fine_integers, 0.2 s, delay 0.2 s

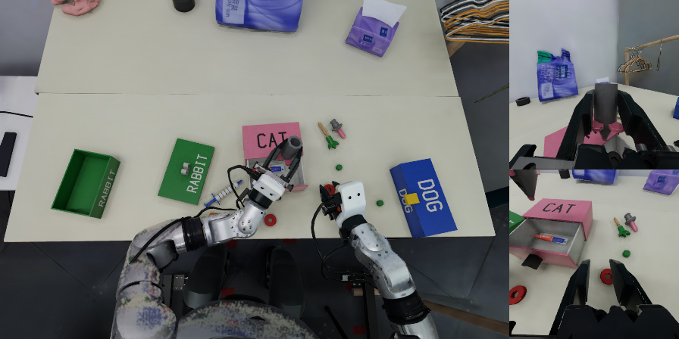R 319 -132 56, 74 39 -55, 46 -89 -3, 28. L 358 -20 161, 90 -36 25, -35 -93 -8, 30. Camera 146 34 691, 27 2 -96, 19 -98 3
31932,-13155,5617,-25010,-5818,-13350,2782,35794,-1968,16092,17433,-4122,22953,2992

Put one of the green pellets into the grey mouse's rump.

35702,-16077,5268,-25258,-6016,-13291,2818,35347,-3451,16567,16823,-4309,23109,0
